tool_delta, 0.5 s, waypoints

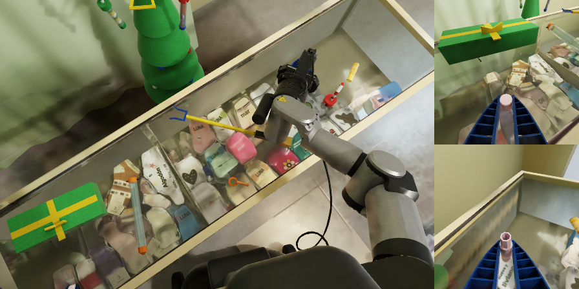R 276 876 498, 40 40 83, 90 0 -43, 17. L -387 900 -169, -7 38 92, 100 0 7, 17. Camera 910, 0 97 25, 100 0 0

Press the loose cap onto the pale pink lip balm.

R500500500500500500483 L576532496489500505483
